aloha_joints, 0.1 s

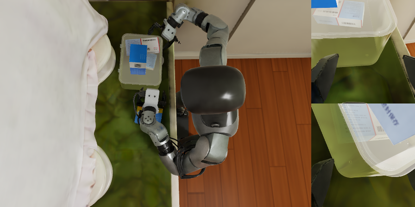R joints 10 -51 -23 33 14 -51 68, 184 -321 58, 61 52 -60, 79 -41 46, 82. L joints -41 25 -42 -23 -11 44 -50, 187 -94 76, -10 -87 -49, -99 13 -3, 81. Camera 172 153 945, 1 -22 -98, -100 -2 0
[-0.712, 0.436, -0.730, -0.403, -0.199, 0.773, -0.868, 0.99, 0.169, -0.892, -0.402, 0.569, 0.238, -0.892, 1.183, 1.00]

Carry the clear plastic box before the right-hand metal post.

[-0.726, 0.373, -0.776, -0.388, -0.199, 0.688, -0.884, 1.00, 0.136, -0.876, -0.355, 0.579, 0.211, -0.992, 1.226, 1.00]
